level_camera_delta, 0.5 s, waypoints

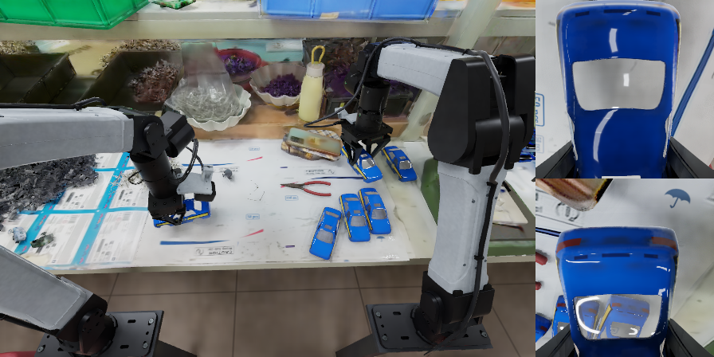R 244 464 458, 6 98 -18, 94 0 34, 51. L -212 494 312, 0 100 -1, 25 0 -97, 52. Camera 549, 0 77 64, 100 0 0

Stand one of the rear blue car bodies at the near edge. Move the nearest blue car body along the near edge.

R369483419503360502459 L449534491500586500459
